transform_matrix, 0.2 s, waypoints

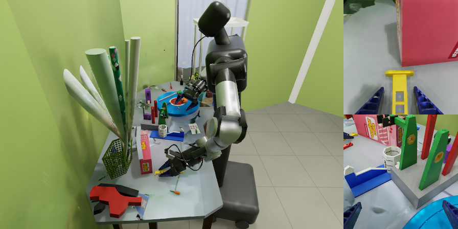R 236 -66 128, 51 78 -37, 84 -54 2, 103. L 265 421 9, 84 24 -49, 27 -96 0, 40. Camera 58 1124 886, 17 -81 -57, -98 -20 0
right matrix: 0.183 0.842 0.507 0.236 0.327 -0.539 0.777 -0.066 0.927 0.023 -0.374 0.128; gripper: 0.103
left matrix: 0.472 0.272 0.839 0.265 0.136 -0.962 0.236 0.421 0.871 0.003 -0.491 0.009; gripper: 0.040

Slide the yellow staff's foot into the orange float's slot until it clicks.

right matrix: 0.183 0.842 0.507 0.236 0.326 -0.539 0.777 -0.066 0.927 0.023 -0.374 0.128
left matrix: 0.470 0.272 0.839 0.266 0.139 -0.962 0.234 0.420 0.872 0.006 -0.490 0.008; gripper: 0.039
